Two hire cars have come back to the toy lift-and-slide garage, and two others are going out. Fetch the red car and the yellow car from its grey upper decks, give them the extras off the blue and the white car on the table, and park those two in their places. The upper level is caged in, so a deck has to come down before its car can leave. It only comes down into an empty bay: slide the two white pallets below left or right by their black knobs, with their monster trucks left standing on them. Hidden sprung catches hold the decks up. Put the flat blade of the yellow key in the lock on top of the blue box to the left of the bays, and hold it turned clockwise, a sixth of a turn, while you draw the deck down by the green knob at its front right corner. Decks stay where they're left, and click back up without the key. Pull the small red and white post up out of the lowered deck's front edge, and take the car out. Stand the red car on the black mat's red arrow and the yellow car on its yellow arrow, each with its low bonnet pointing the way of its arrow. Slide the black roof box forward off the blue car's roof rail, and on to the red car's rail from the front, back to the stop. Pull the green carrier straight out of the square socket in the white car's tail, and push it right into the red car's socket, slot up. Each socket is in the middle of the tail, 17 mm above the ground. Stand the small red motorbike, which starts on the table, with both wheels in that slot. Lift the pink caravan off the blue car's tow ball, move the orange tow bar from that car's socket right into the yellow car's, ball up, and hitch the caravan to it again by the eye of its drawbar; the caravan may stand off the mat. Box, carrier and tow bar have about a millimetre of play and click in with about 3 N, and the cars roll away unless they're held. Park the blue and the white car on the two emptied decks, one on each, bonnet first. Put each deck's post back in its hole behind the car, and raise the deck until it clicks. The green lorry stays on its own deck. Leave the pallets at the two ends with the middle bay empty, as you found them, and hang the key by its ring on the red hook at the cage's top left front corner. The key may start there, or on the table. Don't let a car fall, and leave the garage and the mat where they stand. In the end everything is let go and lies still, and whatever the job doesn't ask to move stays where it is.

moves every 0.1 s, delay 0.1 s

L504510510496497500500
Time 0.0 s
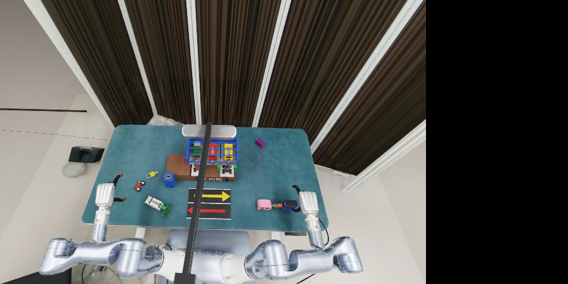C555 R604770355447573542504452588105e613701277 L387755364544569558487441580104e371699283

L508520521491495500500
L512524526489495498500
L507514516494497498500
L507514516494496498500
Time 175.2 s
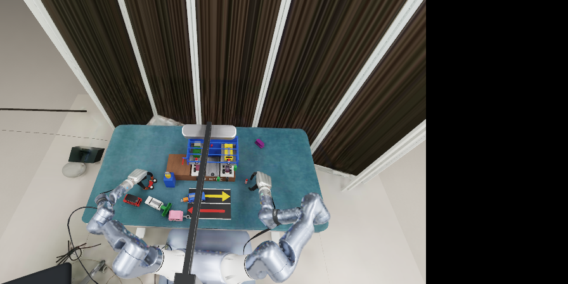C555 R552780380428567519526499597046e597699316 L403809393548587486529499596052e390721317

L500501499500499500492
L499501499500499500492
L499501499499499500492
L499498499
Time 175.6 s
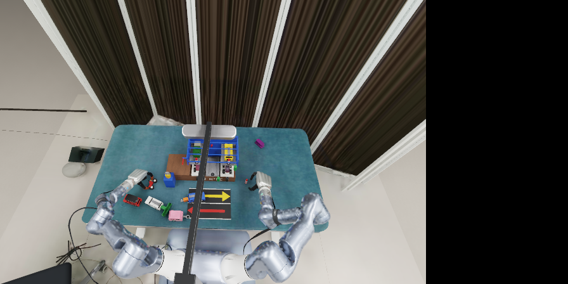C555 R552780380428567519526499597047e597699316 L403809393548587486529499596050e389720317

L499495499
L499486500
L499477502
L498483503
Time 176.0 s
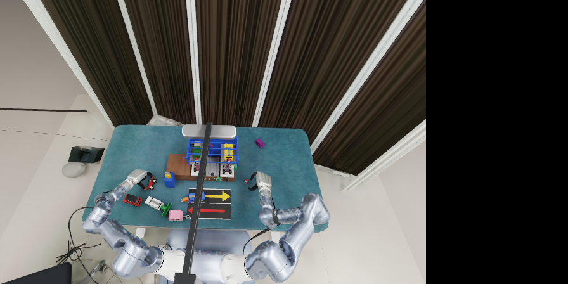C555 R552780380428567519526499597047e597699316 L403806392547587485529501596050e387716317

L499493503
hold
hold
hold
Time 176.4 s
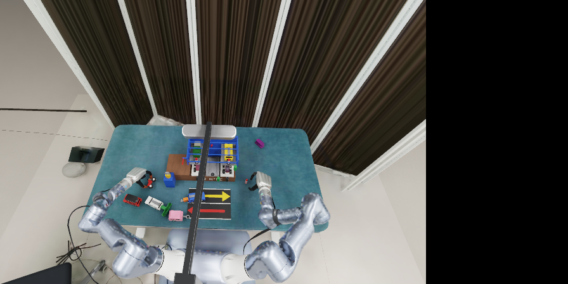C555 R552780380428567520526499597047e597699316 L403803392548587485529500596050e385711317

hold
L509493490
L517488479
L518485474
L509490484
L512490485
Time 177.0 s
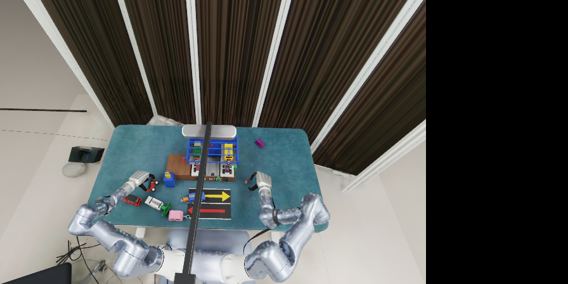C555 R552780380428567519526499597047e597699316 L410799384547587485530500595050e380704312

L518488480
L523486477
L512491486
L516494490
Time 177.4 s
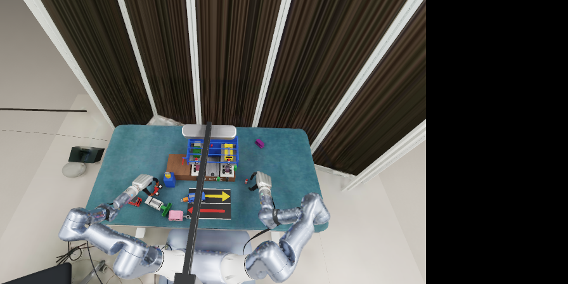C555 R552780380428567519526499597047e597699316 L417794377547587485530500595050e377698307

L525494488
L533491486
L519494492499498498490
L520496495499498498490
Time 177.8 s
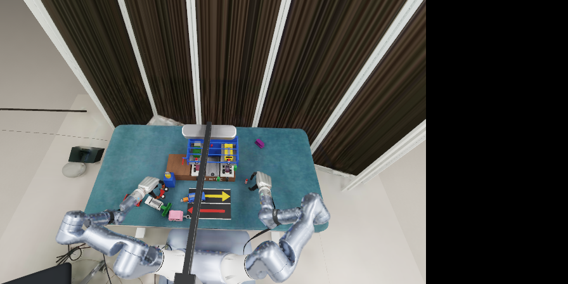C555 R552780380428567520526499597047e597699316 L427792372547587485530500595050e376697305

L528496495
L538494494e503508507
L523496497e502507505
L523498499
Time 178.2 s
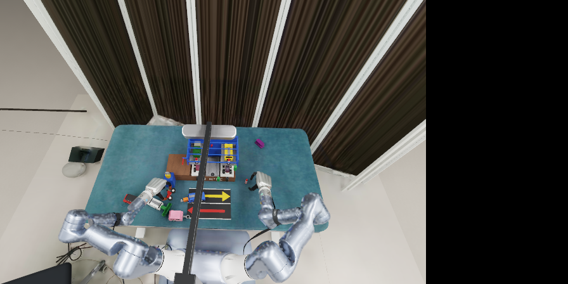C555 R552780380428567520526499597047e597699316 L438790369547587485530500596050e377699307

L529498500
L540498496
L524499498
R488507495500500499523 L523500499
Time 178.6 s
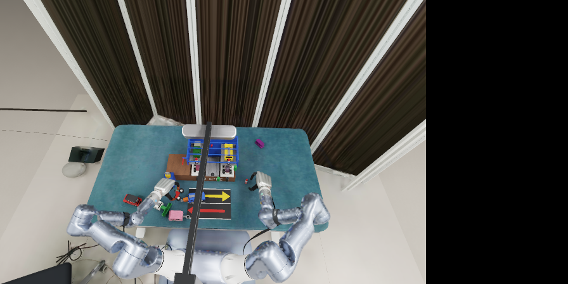C555 R552780380428567520526499597047e596700317 L450789368548587486529500596050e380703313

R477514489500501497523 L529501500
R468519484498501498512 L539500497
R478512489498500499505 L524501498500500499490
R479511490499500499500 L523502499
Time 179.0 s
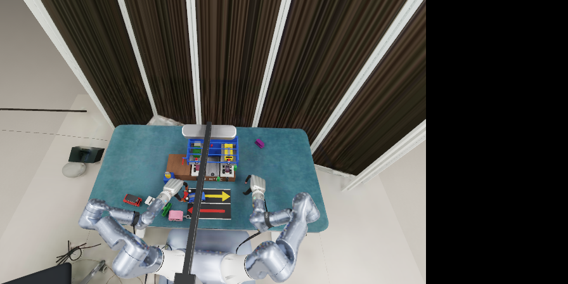C555 R544785376431569520527499596065e590708320 L462789368548587486529500596050e387708320

R476514489500501498500 L529503501
R469519485499501498500 L538503500
R480512490 L525501501
R480512490499501499500 L523503501
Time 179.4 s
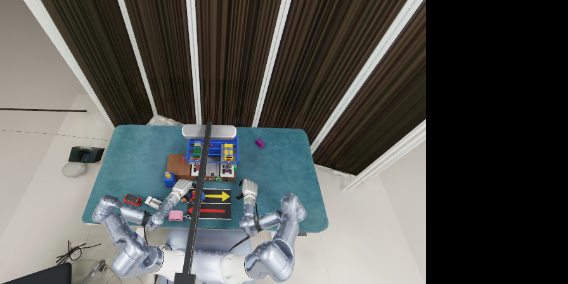C555 R535791372433572520528499596066e581718323 L473790367548587486530500596050e395714326

R477514489499501497500 L528506502500500500490
R469518485498500497500 L538506500
R479511490 L524504501
R491505495 L523506501
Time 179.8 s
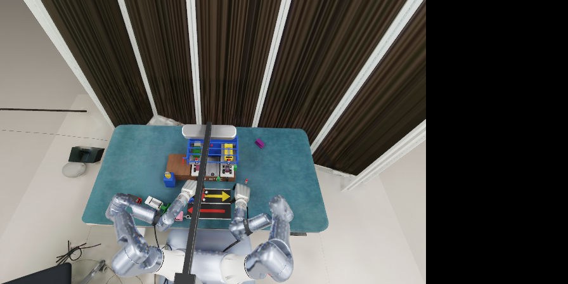C555 R526796368436574519528500596066e572725324 L485792367548586485530500595050e404720330

L527511504
L536512501
L523507501
L522509501e523507504
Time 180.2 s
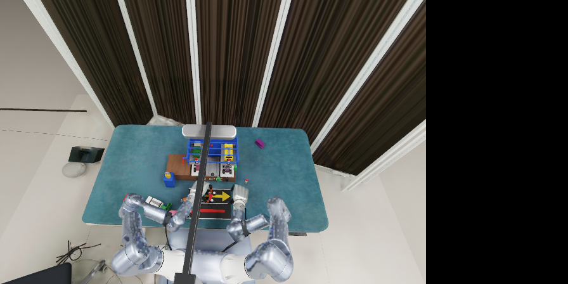C555 R525797367436574519529500596066e570727324 L496796368548586485530500595050e415726332

L527514504
L531514501
L520508500
L515508501
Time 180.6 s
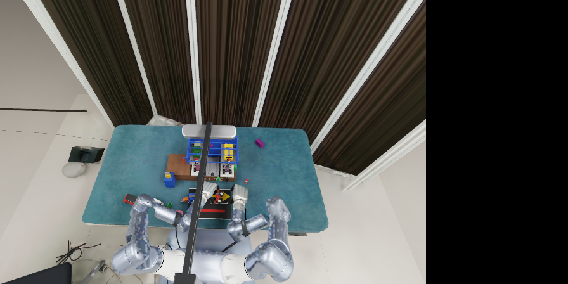C555 R525797367436574519529500596066e570727324 L506800368548587485530500595050e425730333

L515510502
L516509499
L513507500e516498503
L508504500e513495504
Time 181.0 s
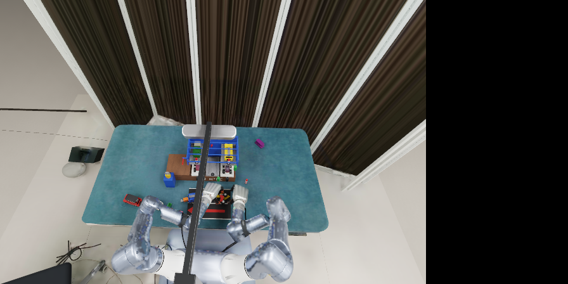C555 R525797367436574519529500596066e570727324 L512804369548586485530499596050e431732332

L504506500
L502508500
L502508499
L503507499
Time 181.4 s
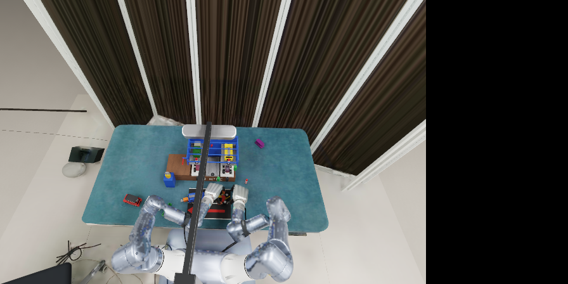C555 R525797367436574519529500596066e570727324 L513806369548586486529500596050e435731332

L503507500e508497502
L502506500e509495503
L500504500
L499502500
